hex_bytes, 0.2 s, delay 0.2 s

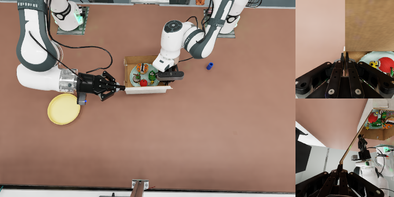R -107 632 257, 94 34 0, -4 9 100, 4. L 103 846 367, 1 96 -28, -100 0 -4, 6. Camera 927, 0 95 32, 100 0 0

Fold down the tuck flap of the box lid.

7FF8127FD84C7F6758FFF800800800800800800FFF
